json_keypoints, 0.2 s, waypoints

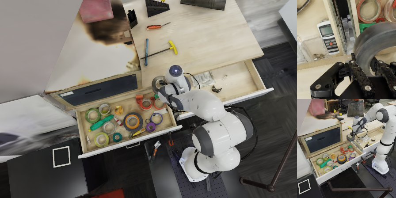R 517 15 72, 15 -4 -99, 24 97 -1, 33. Camera 115 285 1269, 27 -9 -96, -29 -96 0
{"arm": {"points": [499.2, 19.8, 190.3, 510.5, -10.8, 71.9, 523.2, 40.3, 71.6]}}

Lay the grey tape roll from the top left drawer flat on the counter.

{"arm": {"points": [566.4, -31.4, 196.9, 579.7, -44.3, 77.9, 584.1, -24.3, 78.0]}}
